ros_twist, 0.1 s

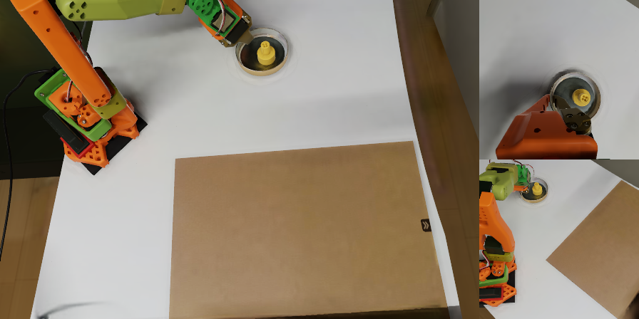R 238 -46 14, 41 -7 -91, -18 -98 -1, 3. Camera 5 -337 476, 18 35 -92, 69 -71 -14

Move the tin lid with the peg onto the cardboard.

twist: {linear: {x: -0.004, y: -0.044, z: 0.078}, angular: {x: -0.01, y: -0.04, z: -0.11}}
gripper: {position: 0.000}
